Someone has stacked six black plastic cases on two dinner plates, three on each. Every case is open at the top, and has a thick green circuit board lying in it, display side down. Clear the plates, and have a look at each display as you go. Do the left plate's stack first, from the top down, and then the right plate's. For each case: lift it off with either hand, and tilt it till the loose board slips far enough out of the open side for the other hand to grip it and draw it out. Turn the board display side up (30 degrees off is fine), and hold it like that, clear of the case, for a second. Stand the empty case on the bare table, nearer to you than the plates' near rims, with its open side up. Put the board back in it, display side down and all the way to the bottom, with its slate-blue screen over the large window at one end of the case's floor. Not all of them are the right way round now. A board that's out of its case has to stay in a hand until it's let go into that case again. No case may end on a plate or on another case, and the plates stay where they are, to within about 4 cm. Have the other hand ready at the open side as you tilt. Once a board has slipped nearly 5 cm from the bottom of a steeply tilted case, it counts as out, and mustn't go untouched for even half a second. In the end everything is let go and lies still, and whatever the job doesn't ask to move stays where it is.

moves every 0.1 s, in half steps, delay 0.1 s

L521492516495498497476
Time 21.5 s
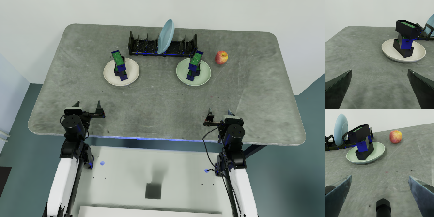C564 R567703351497527596598518498088 L419703360500524597600497500088

L543484535491494494476
L550468548495490493487
L546460550498486490500
L548464550496486491500
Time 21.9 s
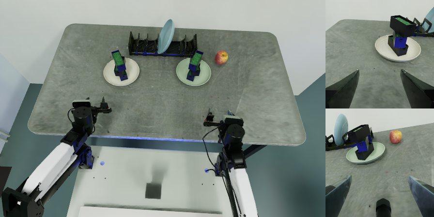C564 R567703351497527596598518498088 L428702366500533594600496502065

L548468550494486491500
L548474550492486491500
L548478548490486492500
L548482548489486494500
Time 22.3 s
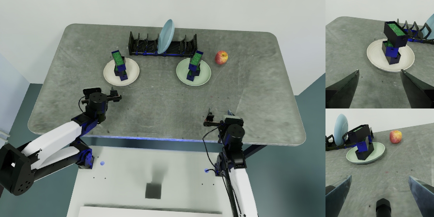C564 R567703351497527596598518498088 L438697376495538592599491509065

L548486548487484496500
L546490550488484500500
L542494551486484501500
L522498530490488502500
